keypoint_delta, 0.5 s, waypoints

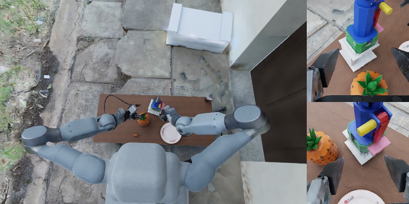R 65 1170 308, -35 81 47, 81 1 59, 59. L -78 1154 325, 68 58 45, 58 -6 -81, 74. Camera 1529, 0 95 31, 100 0 0

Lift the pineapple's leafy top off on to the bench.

R505506499497503492502502500 L520477489457558480436557474
